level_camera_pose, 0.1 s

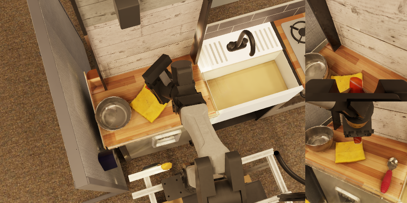R 12 1010 363, -59 64 50, 66 2 75, 21. Camera 1088, 0 95 30, 100 0 0
R503753341441564550566502575021

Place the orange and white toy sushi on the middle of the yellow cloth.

R500757336443566549568504573011
